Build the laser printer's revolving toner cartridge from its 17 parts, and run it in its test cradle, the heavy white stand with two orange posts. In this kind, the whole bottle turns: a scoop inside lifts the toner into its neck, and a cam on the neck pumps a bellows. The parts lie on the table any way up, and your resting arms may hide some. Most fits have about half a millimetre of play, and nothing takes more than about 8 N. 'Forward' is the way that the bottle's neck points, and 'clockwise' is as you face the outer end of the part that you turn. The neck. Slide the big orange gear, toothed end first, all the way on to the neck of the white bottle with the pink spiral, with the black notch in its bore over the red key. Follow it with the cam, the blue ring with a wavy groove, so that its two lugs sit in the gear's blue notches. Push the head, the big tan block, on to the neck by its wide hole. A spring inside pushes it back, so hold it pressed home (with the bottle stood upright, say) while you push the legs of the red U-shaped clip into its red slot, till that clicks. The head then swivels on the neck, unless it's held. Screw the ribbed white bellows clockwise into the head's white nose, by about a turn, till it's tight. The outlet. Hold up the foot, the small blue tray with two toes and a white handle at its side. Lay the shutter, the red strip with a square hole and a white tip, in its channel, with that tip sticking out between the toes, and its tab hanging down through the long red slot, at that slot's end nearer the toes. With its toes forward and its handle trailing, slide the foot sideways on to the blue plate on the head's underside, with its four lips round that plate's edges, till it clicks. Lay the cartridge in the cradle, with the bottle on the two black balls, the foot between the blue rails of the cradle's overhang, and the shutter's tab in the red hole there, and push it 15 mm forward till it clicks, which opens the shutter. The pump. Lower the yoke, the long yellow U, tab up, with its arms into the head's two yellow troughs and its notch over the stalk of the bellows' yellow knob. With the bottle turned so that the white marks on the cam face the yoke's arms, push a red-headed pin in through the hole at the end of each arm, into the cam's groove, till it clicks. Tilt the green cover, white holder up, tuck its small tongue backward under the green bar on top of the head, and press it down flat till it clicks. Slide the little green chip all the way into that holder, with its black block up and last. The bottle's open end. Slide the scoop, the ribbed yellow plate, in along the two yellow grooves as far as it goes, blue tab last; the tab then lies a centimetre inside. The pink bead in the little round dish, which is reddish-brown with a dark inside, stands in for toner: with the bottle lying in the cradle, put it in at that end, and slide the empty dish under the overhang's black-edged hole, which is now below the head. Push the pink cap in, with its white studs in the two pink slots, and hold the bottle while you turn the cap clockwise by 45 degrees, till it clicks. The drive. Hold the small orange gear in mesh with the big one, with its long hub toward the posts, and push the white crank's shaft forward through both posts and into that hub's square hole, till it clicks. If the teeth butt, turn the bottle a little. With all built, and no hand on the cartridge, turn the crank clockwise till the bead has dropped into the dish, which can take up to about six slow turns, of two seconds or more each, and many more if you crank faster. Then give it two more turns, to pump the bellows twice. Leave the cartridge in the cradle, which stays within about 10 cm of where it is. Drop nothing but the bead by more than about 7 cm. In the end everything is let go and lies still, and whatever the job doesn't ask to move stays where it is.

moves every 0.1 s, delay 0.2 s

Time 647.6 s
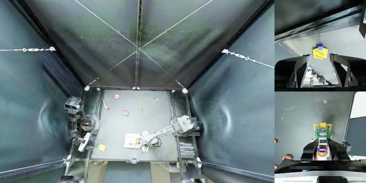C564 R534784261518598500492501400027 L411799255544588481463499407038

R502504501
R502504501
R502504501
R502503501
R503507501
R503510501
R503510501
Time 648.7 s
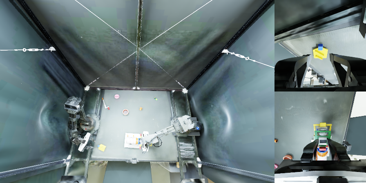C564 R534784261516599500492501400027 L411799255544588481463499407038

R503518500
R503517500501500497490
R503518501501500497490
R503518500501500497490
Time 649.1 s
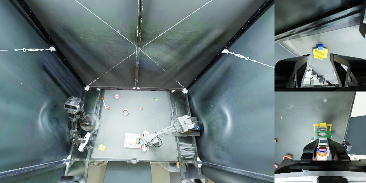C564 R534784261515599500492501400027 L411799255544588481463499407038

R503517500501500497490
R503517500501500497490
R503517500501500497490
R503517500501500497490
R503517500501500497490
R502514500501500497514
R502511501501500498509
R502509501501500498513
R502508501501500498508
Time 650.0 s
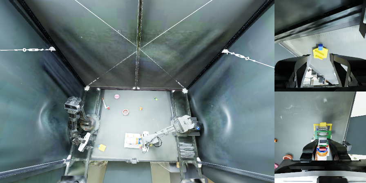C564 R534784261515599500492501400032 L411799255544588481463499407038

R502502501500500498506
R501497501500501499500
R500491500
R499484500
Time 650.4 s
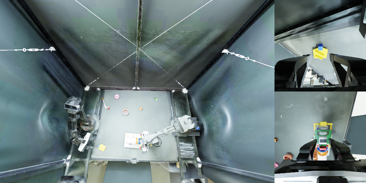C564 R533784261514599500492501400042 L411799255544588481463499407038

R497478500
R496475498
R496481498
R498488498
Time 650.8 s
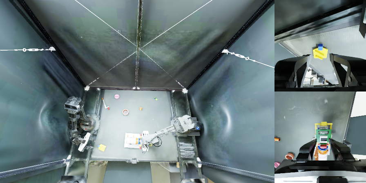C564 R533780262516599501491502400042 L411799255544588481463499407038

R499493498
R498494498
R498495498
R498495498
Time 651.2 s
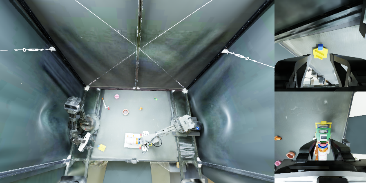C564 R533778262516599501491502400042 L411799255544588481463499407038

R499495498
R499495498
R499496498
R499496498
R499496498
R500497499
R500497499
R500497499
R500497498
R500497498
R500497498
R500497498
R500497498
R500498499
R500498499
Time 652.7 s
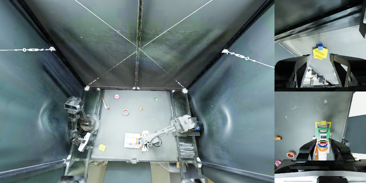C564 R533777261516599501491502400042 L411799255544588481463499407038

hold
hold
hold
hold
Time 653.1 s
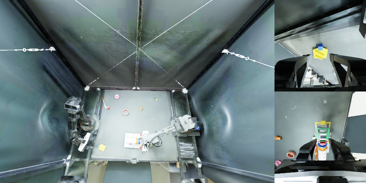C564 R533777261515599500491502400042 L411799255544588481463499407038

R498485504500503500500
R496470508501507500500
R493472517502514500500
R491483522503519499500
R490494526503521499500
R490498527503521499500
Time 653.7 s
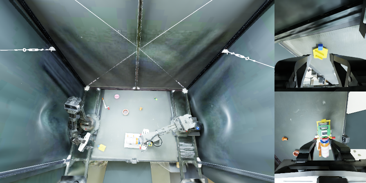C564 R531769264515599500479503402042 L411799255544588481463499407038

R491502527503521499500
R492505527504521498500
R492506528504521498500
R493506528504521498500
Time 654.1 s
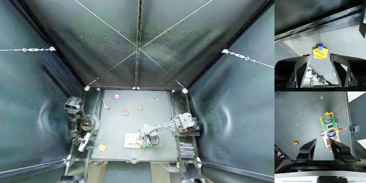C564 R527766273515599499453506412042 L411799255544588481463499407038

R494507528503521498500
R495507527503522498500
R495508527503522498500
R495508527503521498500
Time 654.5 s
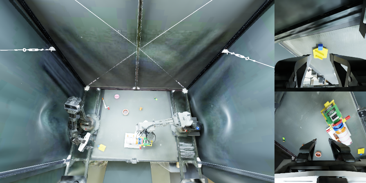C564 R524767283516599498431510428042 L411799255544588481463499407038

R497508528504521498500
R497508528504521498500
R498508528503521498500
R498509528503521498500
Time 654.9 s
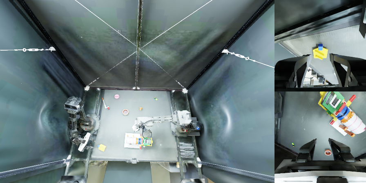C564 R522768292517599498414514451042 L411799255544588481463499407038

R499509528503521498500
R500509528503521498500
R500510528503521498500
R501510529503522498500
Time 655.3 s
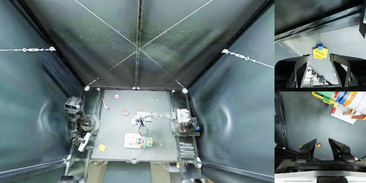C564 R521770303518598496404517477042 L411799255544588481463499407038

R502510528503521498500
R502509528503521498500
R502510525503519498500
R503509522503517498500
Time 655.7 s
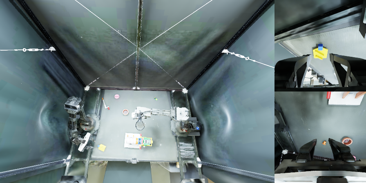C564 R521772313519598495402519505042 L411799255544588481463499407038

R502508518502514498500
R501507511501508499500
R501507509501506499500
R500507508501506499500
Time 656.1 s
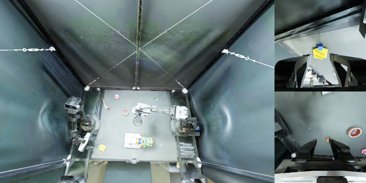C564 R521773321519598494406520526042 L411799255544588481463499407038

R502507508500506498500
R502507509500506499500
R501507509501506499500
R501506508501506499500
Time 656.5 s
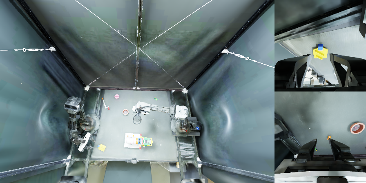C564 R521774324519598494408520534042 L411799255544588481463499407038

R501507506500505499500
R501506504
R500506502
R500506500
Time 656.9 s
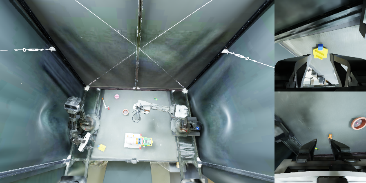C564 R522774327519598494411520540042 L411799255544588481463499407038

R500506500
R500505500
R500505500
R500505500
R500505500
R500503499
R501502499
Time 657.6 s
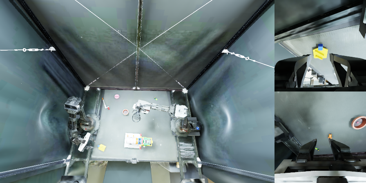C564 R522775327519598493411520541042 L411799255544588481463499407038

R501502499
R501502499
R501502499
R501502499
R501502499
R501502499
R501502499
hold
R504503509501507499500
R507505519502516498500
R509506527503521498500
R510507529503522498500
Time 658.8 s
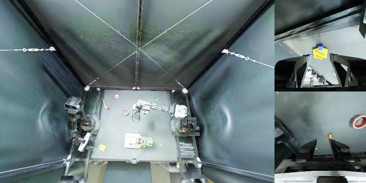C564 R522776328520598493413521545042 L411799255544588481463499407038

R511507528504522497500
R511507527504522497500
R511508526503521497500
R512508526503522498500
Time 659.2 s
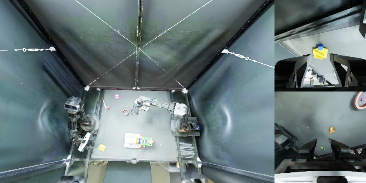C564 R525778339520598491430521568042 L411799255544588481463499407038

R513507527504522498500
R514507526504522498500
R515508525503521497500
R515508525503521497500
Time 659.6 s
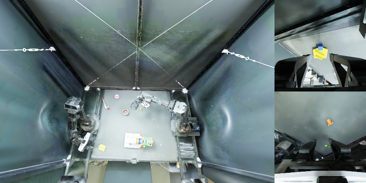C564 R529781349520597489452519586042 L411799255544588481463499407038

R516508525504522497500
R516508525504522497500
R516509524503522497500
R517509524503522497500
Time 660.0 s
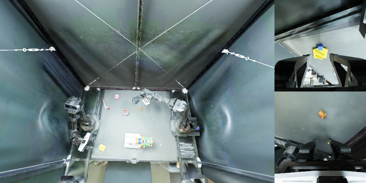C564 R534784358520597487478517596042 L411799255544588481463499407038

R518509523503521497500
R519509523503521497500
R519510523504522497500
R520510522504522497500
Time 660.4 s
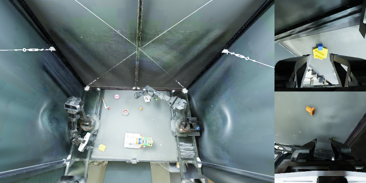C564 R540787367520597485506514599042 L411799255544588481463499407038

R521511521503522497500
R521510521503521497500
R521512520503521496500
R521512520503522496500
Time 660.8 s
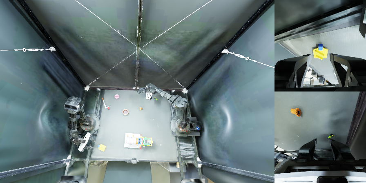C564 R547791375519597483533510594042 L411799255544588481463499407038

R521513518503521497500
R520512517503519497500
R516510513502514497500
R512509509502510498500
